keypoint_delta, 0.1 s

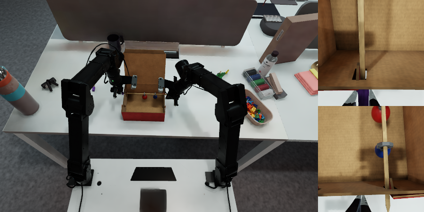R 61 794 560, -52 85 1, 4 1 100, 0. L -180 792 591, 10 100 1, -1 1 -100, 11. Camera 871, 2 84 54, 100 -3 0

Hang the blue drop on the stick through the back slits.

R500500500500500500500500500 L501504501500501508500501486
